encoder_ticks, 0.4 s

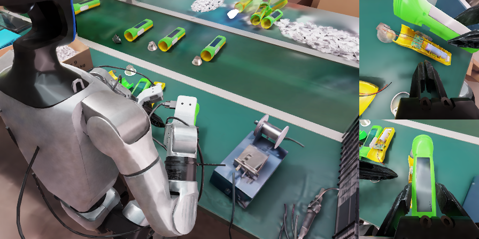R joints 6 -33 -3 -51 55 73 -18, 223 -140 75, 65 25 -72, 36 -93 0, 41. L joints -26 19 -32 -25 -51 72 11, 226 -56 44, 30 -67 -68, -75 -61 26, 0. Camera -180 -361 629, 57 35 -74, 52 -85 0
2116,1672,2016,1463,2672,2884,1849,41,1753,2266,1687,1768,1468,2871,2167,0

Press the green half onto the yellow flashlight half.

2130,1643,2026,1478,2681,2838,1832,0,1759,2263,1688,1770,1472,2876,2178,0
